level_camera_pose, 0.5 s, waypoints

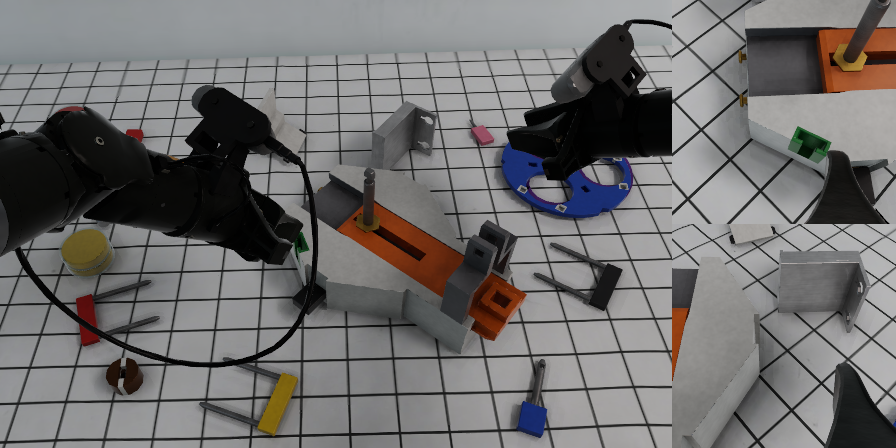R 191 433 480, -64 54 55, 64 -3 77, 29. L -65 437 367, 52 73 44, 70 -7 -71, 35. Camera 581, -2 77 63, 100 2 0
R548608370436554555564497577029 L484609342552573544570493429035

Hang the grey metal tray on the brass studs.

R542619386430551550558499582027 L484607341567561542562484423036
